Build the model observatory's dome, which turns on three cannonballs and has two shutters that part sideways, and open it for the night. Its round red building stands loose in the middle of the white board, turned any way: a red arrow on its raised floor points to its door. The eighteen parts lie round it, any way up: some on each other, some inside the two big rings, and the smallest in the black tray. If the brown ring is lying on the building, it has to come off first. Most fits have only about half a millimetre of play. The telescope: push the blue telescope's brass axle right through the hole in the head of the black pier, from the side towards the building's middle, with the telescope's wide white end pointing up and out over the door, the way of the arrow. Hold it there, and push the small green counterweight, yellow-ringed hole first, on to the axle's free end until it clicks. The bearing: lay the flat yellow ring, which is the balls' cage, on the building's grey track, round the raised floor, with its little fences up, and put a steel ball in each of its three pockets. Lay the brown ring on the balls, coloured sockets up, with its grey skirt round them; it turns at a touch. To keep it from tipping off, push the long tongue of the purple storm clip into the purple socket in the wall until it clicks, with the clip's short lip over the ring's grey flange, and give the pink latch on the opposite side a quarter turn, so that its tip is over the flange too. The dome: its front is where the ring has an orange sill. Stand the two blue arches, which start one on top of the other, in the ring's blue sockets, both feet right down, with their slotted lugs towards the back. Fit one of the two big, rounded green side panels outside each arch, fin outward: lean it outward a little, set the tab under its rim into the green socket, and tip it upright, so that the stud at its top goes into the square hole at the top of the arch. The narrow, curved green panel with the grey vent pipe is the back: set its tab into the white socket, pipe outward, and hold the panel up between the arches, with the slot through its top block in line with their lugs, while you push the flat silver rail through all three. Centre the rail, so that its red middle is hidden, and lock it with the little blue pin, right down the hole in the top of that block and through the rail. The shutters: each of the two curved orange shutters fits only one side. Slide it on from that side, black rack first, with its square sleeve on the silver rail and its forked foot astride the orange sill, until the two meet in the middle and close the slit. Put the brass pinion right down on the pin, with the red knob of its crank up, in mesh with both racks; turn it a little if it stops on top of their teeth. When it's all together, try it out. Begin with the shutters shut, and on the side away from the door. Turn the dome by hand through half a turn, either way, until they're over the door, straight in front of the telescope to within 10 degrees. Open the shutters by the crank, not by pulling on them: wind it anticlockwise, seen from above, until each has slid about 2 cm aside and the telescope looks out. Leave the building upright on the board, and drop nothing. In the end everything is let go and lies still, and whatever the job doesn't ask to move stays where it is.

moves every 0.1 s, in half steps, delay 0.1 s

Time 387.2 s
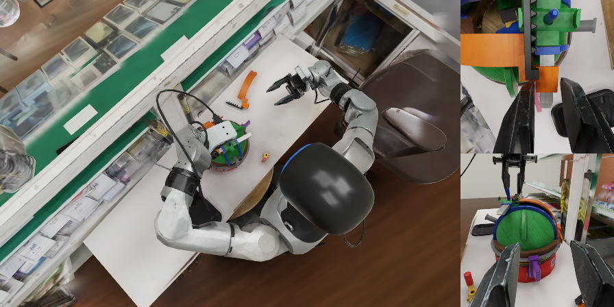C576 R527691338413495451451500587039e586677322 L487692297526596507549494413018e469640250

L507500505
L507500505
L505500505
hold
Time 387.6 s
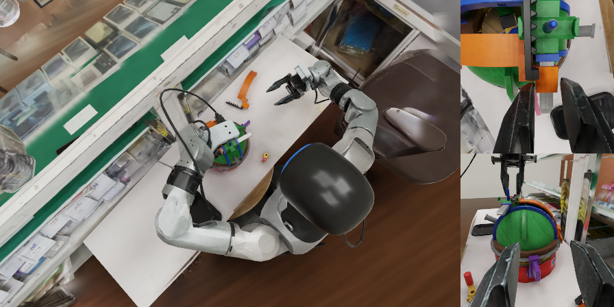C576 R527691338413495451451500587039e586677322 L488692297526596507549494413018e469640250

hold
hold
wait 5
L500500500500500500514
L500500500500500500509
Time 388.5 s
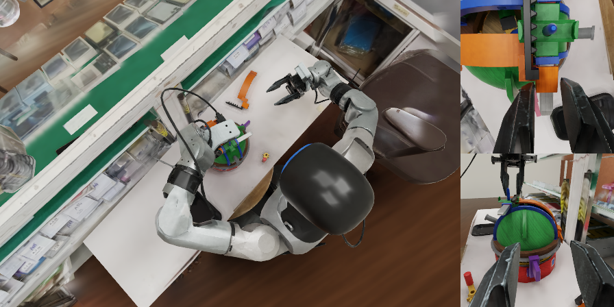C576 R527691338413495451451500587039e586677322 L488692298526596508549494413019e470640251

L502500500500502500506
hold
L497492494
L491484494
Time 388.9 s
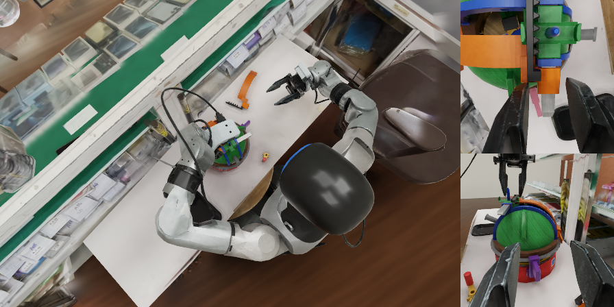C576 R527691338413495451451500587039e586677322 L488692298525596508549494413027e470640251

L482468489
L471460487
L478472490
L489490494
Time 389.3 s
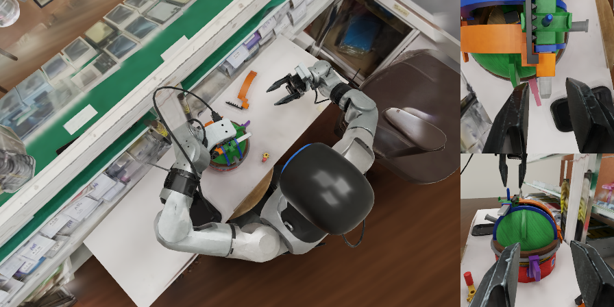C576 R527691338413495451451500587039e586677322 L486687297526596508548494413027e470638248

L495500497
L496500499
L496500499
L496500499
hold
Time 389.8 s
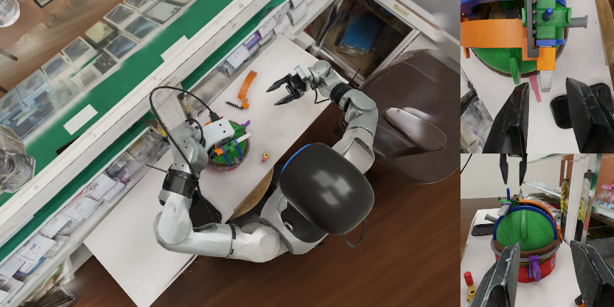C576 R527691338413495451451500587039e586677322 L485686296526596508548494413027e470637248

hold
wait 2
R497494505511498492500
R494490511521496482500
R487486517534492465500
